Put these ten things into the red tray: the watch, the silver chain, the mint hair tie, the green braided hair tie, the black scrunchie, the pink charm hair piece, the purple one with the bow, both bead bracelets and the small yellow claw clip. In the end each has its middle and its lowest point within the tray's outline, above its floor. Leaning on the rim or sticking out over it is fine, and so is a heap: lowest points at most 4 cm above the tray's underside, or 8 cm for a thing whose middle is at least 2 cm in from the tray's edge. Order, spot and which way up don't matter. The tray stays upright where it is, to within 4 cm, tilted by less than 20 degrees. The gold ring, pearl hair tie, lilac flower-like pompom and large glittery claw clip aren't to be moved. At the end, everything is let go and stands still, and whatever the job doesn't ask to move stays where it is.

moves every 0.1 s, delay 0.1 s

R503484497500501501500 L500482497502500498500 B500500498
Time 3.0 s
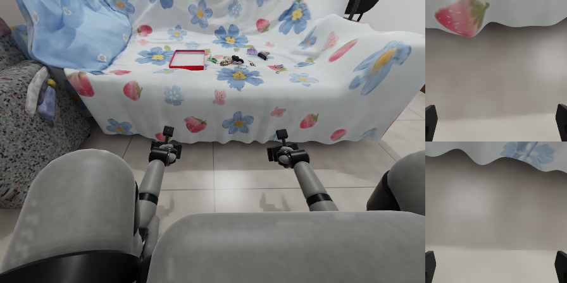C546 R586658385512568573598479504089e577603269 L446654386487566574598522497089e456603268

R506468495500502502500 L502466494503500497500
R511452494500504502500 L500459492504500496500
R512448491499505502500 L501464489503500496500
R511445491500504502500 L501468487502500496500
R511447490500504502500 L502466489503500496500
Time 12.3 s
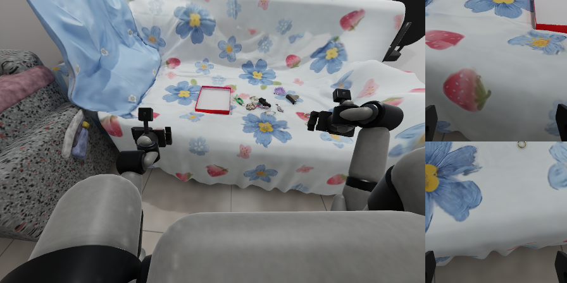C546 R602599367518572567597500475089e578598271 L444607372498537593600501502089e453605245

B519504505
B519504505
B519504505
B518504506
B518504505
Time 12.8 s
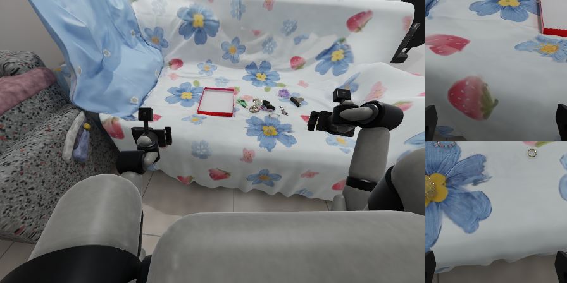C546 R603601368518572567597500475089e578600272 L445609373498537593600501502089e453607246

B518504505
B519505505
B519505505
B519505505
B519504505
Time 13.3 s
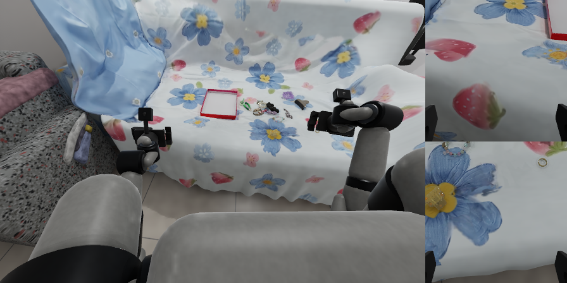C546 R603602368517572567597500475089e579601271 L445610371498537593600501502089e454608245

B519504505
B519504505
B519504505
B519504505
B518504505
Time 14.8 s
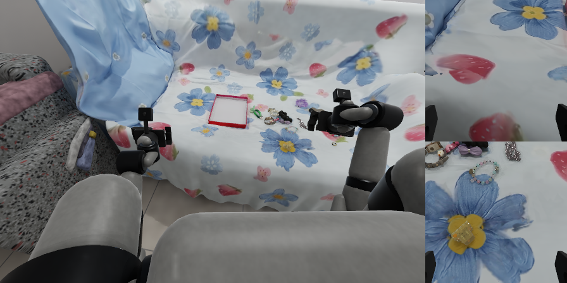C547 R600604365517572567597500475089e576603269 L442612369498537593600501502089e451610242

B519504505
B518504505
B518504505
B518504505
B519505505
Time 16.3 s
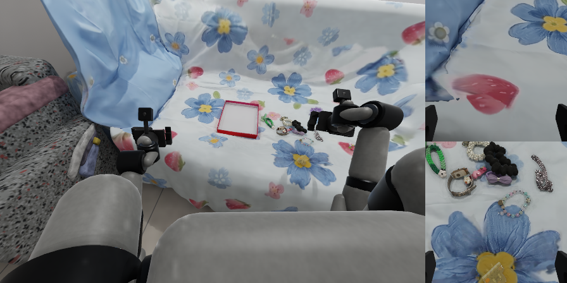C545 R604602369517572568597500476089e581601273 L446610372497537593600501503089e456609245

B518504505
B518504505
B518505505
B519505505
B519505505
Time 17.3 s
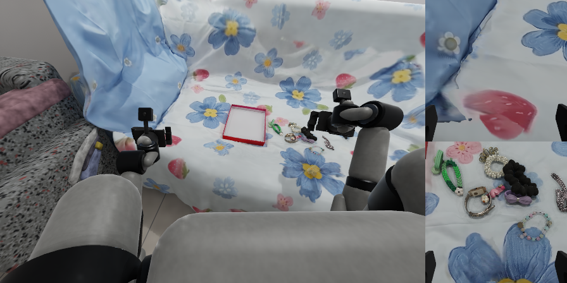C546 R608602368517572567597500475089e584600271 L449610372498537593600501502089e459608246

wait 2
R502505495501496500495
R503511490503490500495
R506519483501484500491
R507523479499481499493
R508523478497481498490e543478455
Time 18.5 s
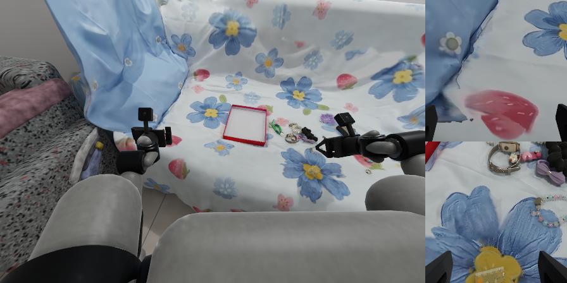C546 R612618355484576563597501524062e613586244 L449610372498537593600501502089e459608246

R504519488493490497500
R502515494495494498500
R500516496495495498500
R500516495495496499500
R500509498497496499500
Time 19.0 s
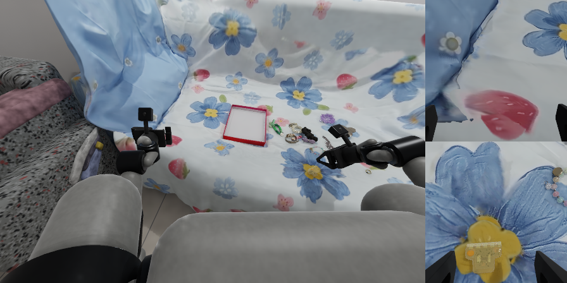C546 R614629350479584551593500538058e619578243 L449610372498537593600501502089e459608246

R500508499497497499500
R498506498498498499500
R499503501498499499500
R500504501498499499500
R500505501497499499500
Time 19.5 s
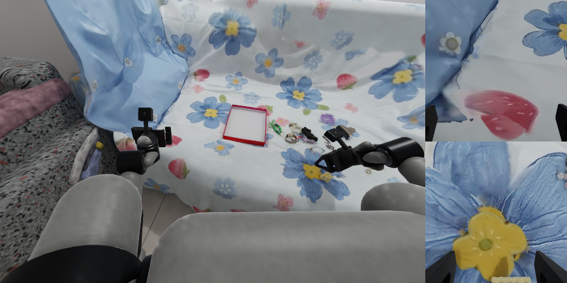C546 R614633349479587546591501541058e620576244 L449610372498537593600501502089e459608246

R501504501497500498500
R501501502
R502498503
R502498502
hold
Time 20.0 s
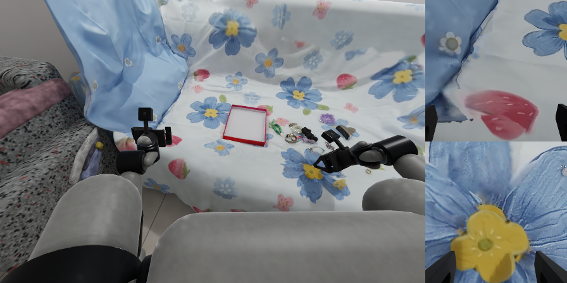C546 R614635349480588543591501541058e621575246 L449610372498537593600501502089e459608246

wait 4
R504491496
R507483492500501500500
R513486482500503501500
R514497472499504502500
R517506466497506502500
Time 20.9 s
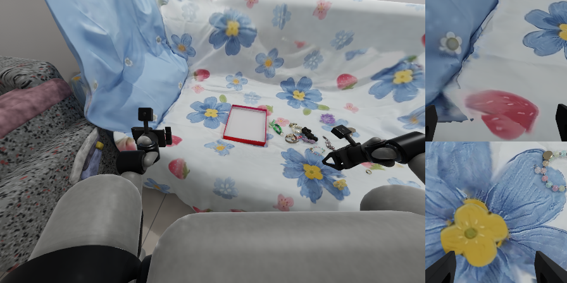C546 R621628346484587546593497538058e621574242 L449610372498537593600501502089e459608246

R514508469498505502500
R508505479499503502500
R507505483499502502500
R507504486499502502500
R508504487
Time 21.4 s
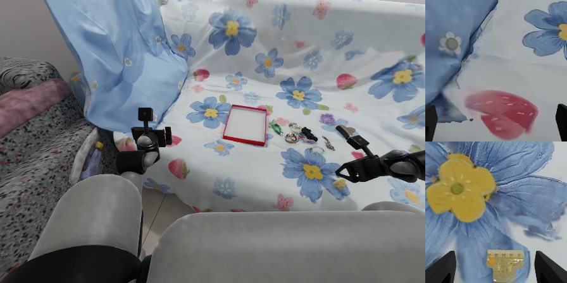C546 R628630335486588545595499531058e618577233 L449610372498537593600501502089e459608246

R505504489500502501500
R505503490e492508491
R504502492e492508493
R500503495500501502500
R499505497
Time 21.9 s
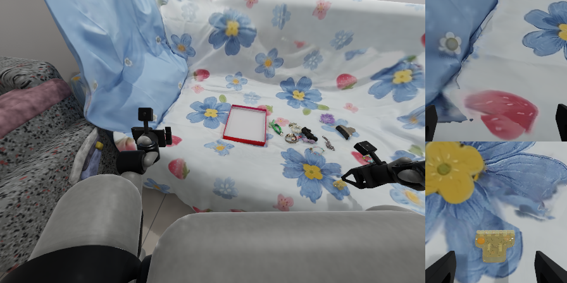C546 R632632331488589545596499528058e616579229 L449610372498537593600501502089e459608246

R500506496
R499505497
R500503498
R499502498
R499501498
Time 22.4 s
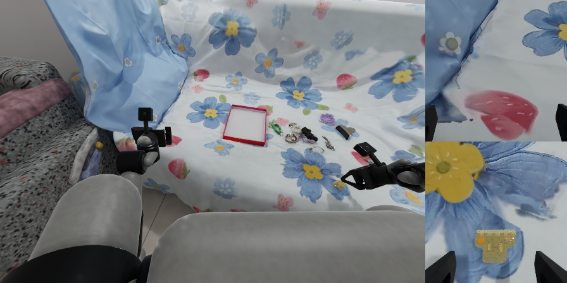C546 R632633331487588545596499528058e616580229 L449610372498537593600501502089e459608246

R499501498
R499501498
hold
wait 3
R499501502
R499504504501501500500
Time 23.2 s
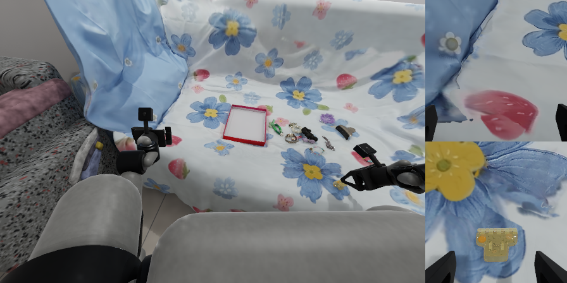C546 R631634330487588545596500528058e615580228 L449610372498537593600501502089e459608246

R499504504
R501502504
R502502505
R501504503
R502504502
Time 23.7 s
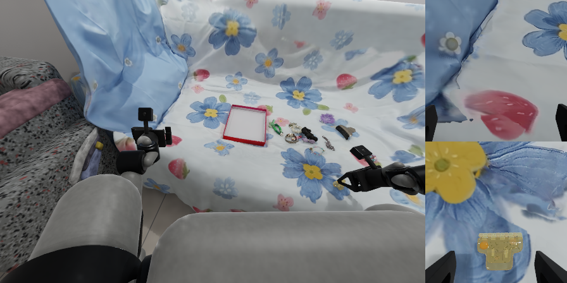C546 R631637331487588545596500527058e615581229 L449610372498537593600501502089e459608246

R502504502e496506502
R502503502e495506502
R498503502
R499503503
R500502502
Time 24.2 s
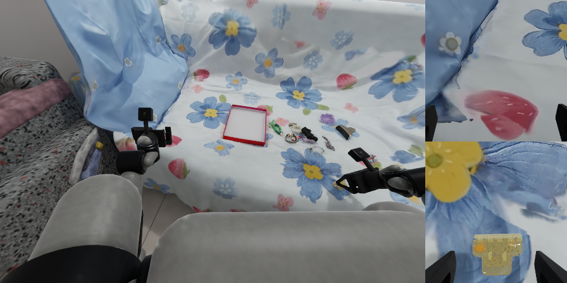C546 R631640331487588545596500527058e614583229 L449610372498537593600501502089e459608246

R501502502
R501503502
R501504502
R501503502
R502501502
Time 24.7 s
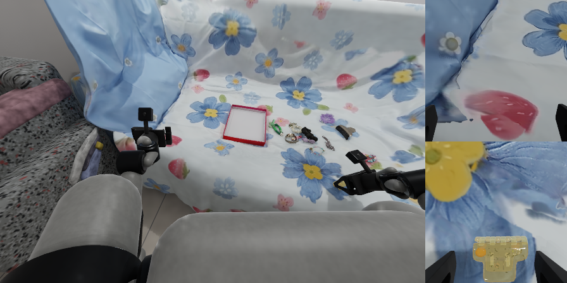C546 R631643331487588545596500527058e613584229 L449610372498537593600501502089e459608246

R502501502
R501501502e496505502
R501502502e495505502
R499501502
R499501502
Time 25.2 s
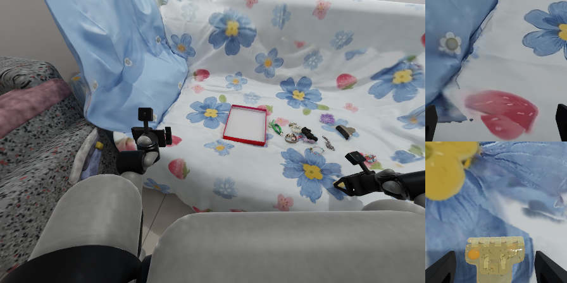C546 R632645331488588546596499527058e612585230 L449610372498537593600501502089e459608246

R500501502
R499502501
R500502502
R500502502
R501501502
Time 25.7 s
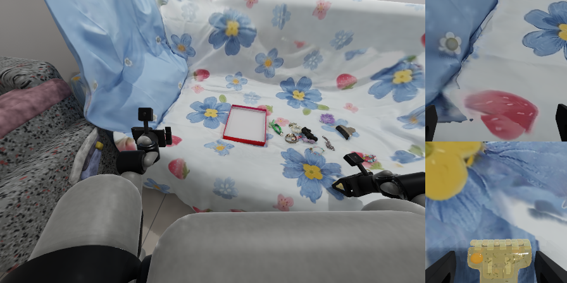C546 R631647331487588545596500527058e612586230 L449610372498537593600501502089e459608246

R502500502
R502501502
R501502502
R501502502
R500500500
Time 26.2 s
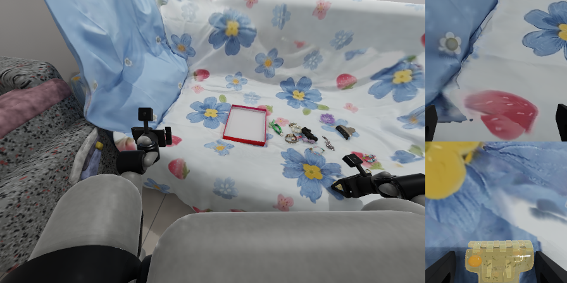C546 R631648331487588545596500527058e612586230 L449610372498537593600501502089e459608246

R500500500
hold
hold
R501499501500500500460
R501499501500500500460
R501500500500500499460
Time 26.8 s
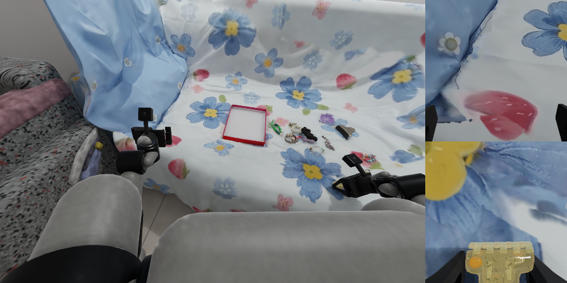C546 R631648332486588546596500527040e612586230 L449610372498537593600501502089e459608246

R500498499500500500465
R500496499500500500465
R499498499500500500465
R499486500
R499474500
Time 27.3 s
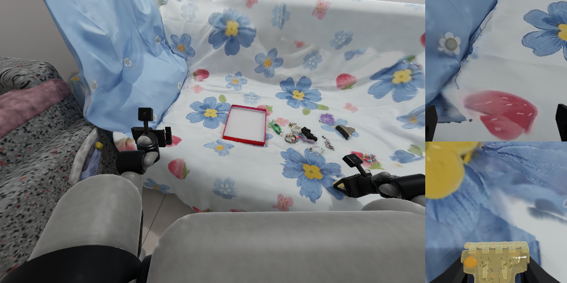C546 R631648331488588546596499527036e612586230 L449610372498537593600501502089e459608246

R499465501
R496464500
R496469499
R497473500
R496486499
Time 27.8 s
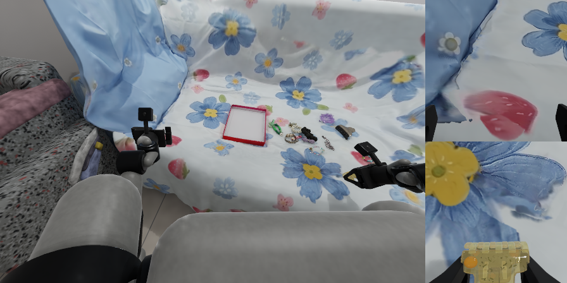C546 R632632332489588547597498526036e613584229 L449610372498537593600501502089e459608246

R497495499
R497499499
R496499499
R496499499
R496499499
R498499500
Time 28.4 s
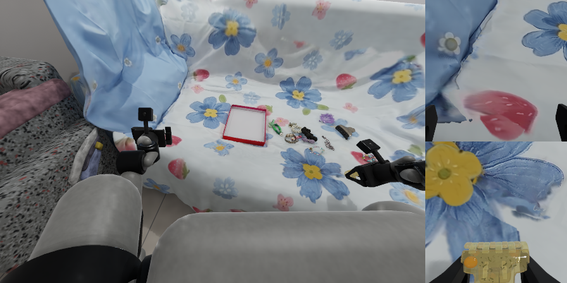C546 R632629331488588547596499526036e613583229 L449610372498537593600501502089e459608246

hold
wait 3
B506500500
B510500500
B515500500
B518500500
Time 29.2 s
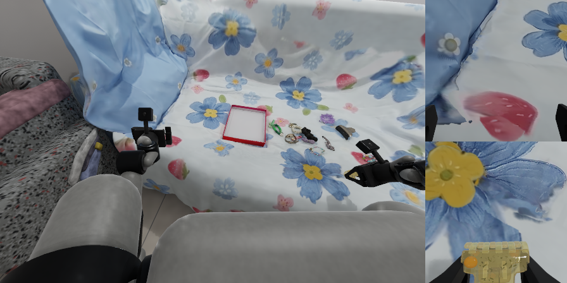C546 R631629332488588546596499527036e614583230 L449610373498537593600501502089e459608246

B519500500
B519500500
B519500500
B518500500
B518500500
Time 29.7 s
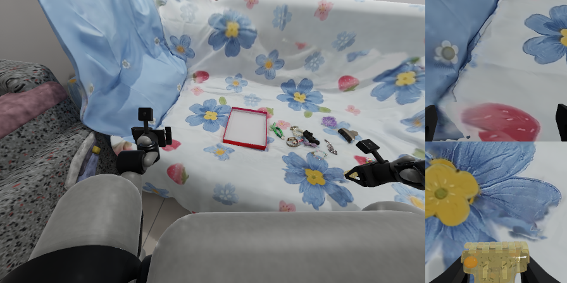C547 R631630327488588546596499527036e613583225 L449610369498537593600501502089e458608242

B518500500
B519500500
B519500500
B519500500
B519500500
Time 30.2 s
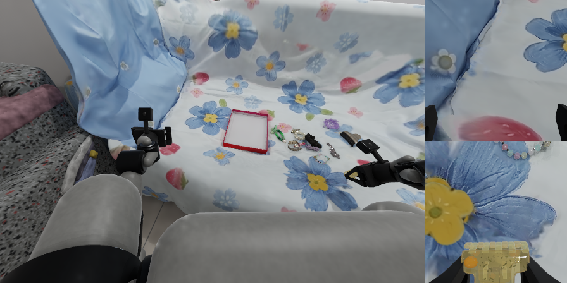C546 R627629331488588546596499526036e608582228 L445609373499537593600501501089e453607246

B518500500
B518500500
B514501500
B509501500
hold
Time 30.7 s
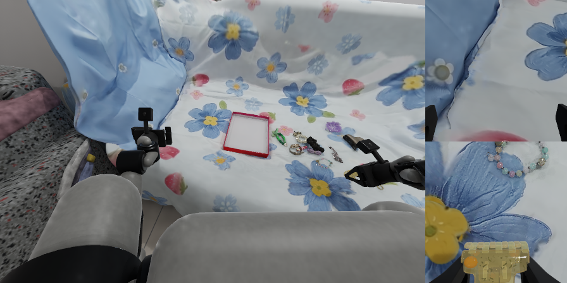C546 R628632336487588546596499529036e612585234 L446612374496537593600501504089e457610248

hold
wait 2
R492499506
R484499513
R476498521
R475494525
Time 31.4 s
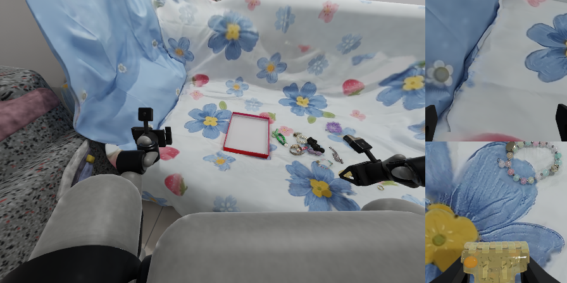C547 R621632331487589545596500527036e608584229 L444611371499537593600501501089e453609244

R473495526
R474494526
R474494526
R474493527
R474493527e497501528
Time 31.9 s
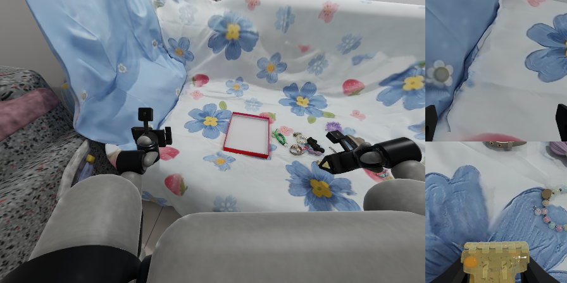C547 R606632342487589544596501527036e607587241 L444611371499537593600501501089e453609244

R475493527e496501529
R476494526501501500490
R475495526
R476495527
R475494527
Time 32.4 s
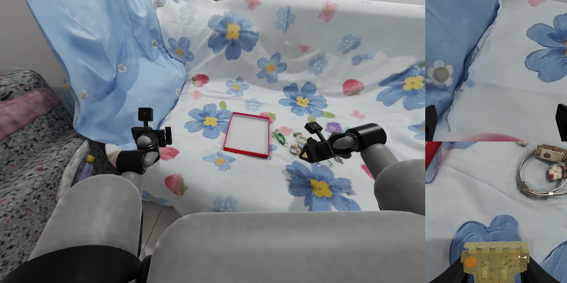C547 R592632353486589544596501527036e603589254 L444611371499537593600501501089e453609244

R474495527
R473495527
R473495527e486498529
R473495526e486496528
R473494527
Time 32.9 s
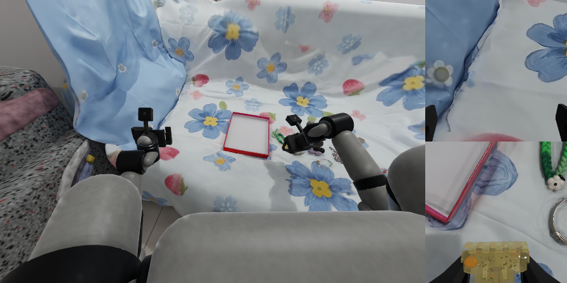C547 R578632364487589544596501527036e595591267 L444611371499537593600501501089e453609244

R472493528
R471495527
R471495527
R471496527
R470496527
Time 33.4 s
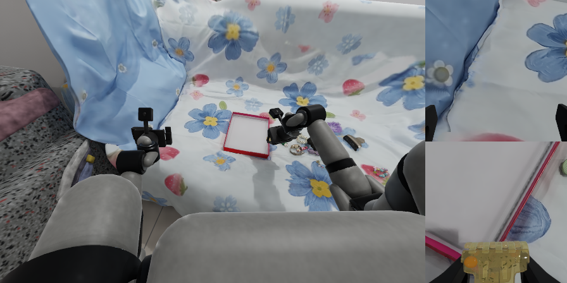C547 R564632376487589544596501526036e585590279 L444611371499537593600501501089e453609244

R474505524
R477514522
R486525513
R492530507
R497523504
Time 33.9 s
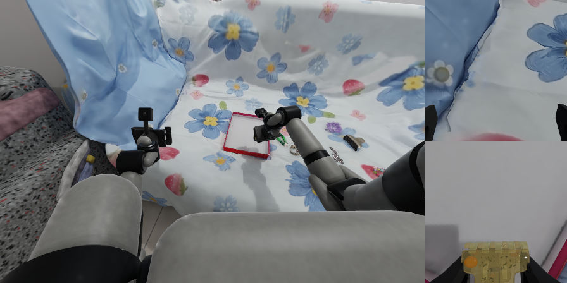C547 R554641385487588545597501526036e577589287 L444611371499537593600501501089e453609244

R498516502
R497510502
R497511501
R497507501500500500514
R497501501500500500514
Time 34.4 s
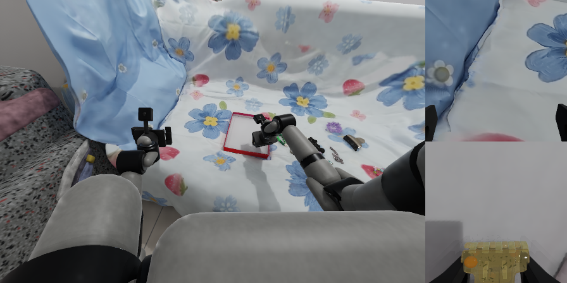C547 R554649386488588545597500526036e576589287 L444611371499537593600501501089e453609244

R497498502500499500513
R498498501
R498499501
R499497502
R499498501
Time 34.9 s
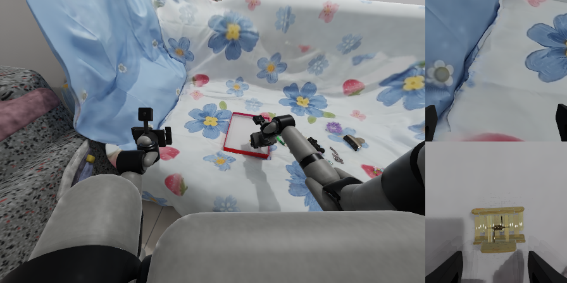C547 R554649385487589544597501526048e575589287 L444611371499537593600501501089e453609244

R499486499
R500473496
R502464495
R509465493
R507481494
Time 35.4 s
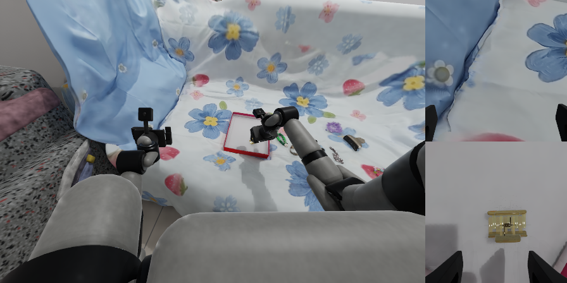C547 R552638385486588545596501527048e576589287 L444611371499537593600501501089e453609244

R503496496
R503504496
R503504497
R503503497
R503502497
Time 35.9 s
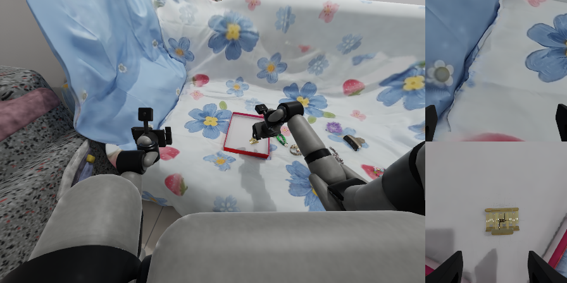C547 R553634384486588546596501527048e577589287 L444611371499537593600501501089e453609244

R503502498
hold
hold
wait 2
R510499496500502500500
R519499493500504500500
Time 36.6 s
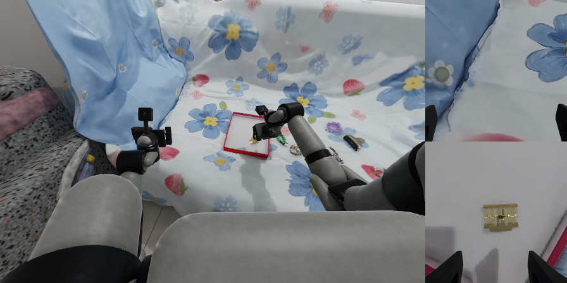C547 R554635383487588545596501527048e578589286 L444611371499537593600501501089e453609244

R530500489500506500500
R533500487500507500500
R535500485500507499506
R533500485500507499506
R533500485499506500506
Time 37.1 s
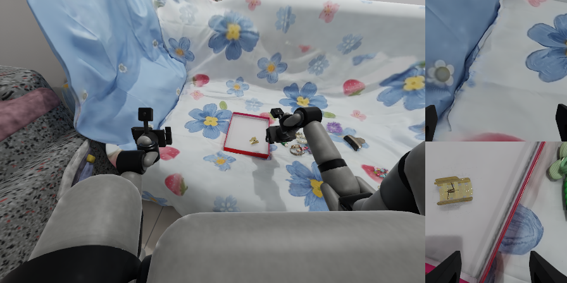C547 R569635378492588547599501516052e582593279 L444611371499537593600501501089e453609244

R534500486499506500500
R534499486500507500505
R531500486500506500500
R530501485500506500505
R532500486500506501500
